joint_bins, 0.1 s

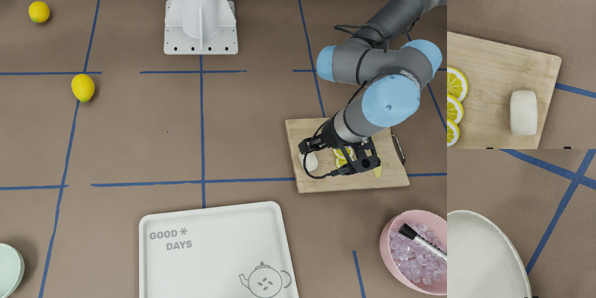R joints 92 -77 56 -113 157 -67, 463 -856 102, -26 46 -85, 42 -74 -53, 5. L joints -53 -124 -88 -86 -133 -59, 553 296 119, -16 -4 -99, 25 -97 0, 68. Camera 854 -1 801, -41 7 -91, 6 100 5

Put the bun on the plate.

122 123 140 133 132 141 0 133 131 131 115 138 119 197
